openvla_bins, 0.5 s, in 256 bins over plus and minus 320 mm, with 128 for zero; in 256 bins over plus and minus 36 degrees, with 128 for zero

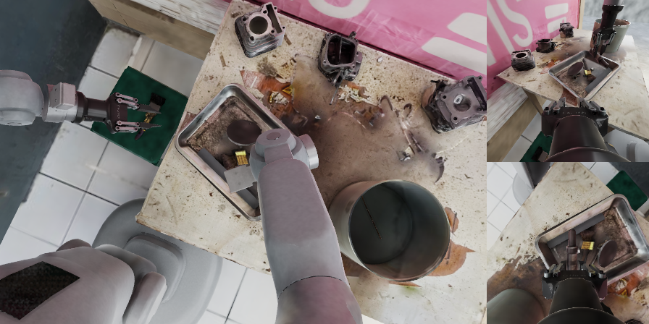R 51 25 793, -2 8 100, -30 -95 7, 31. L -219 -109 783, 74 4 67, 3 100 -9, 33. Camera 876, 0 -9 -100

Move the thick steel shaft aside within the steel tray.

145 129 135 128 127 34 0 128 128 128 128 128 128 86
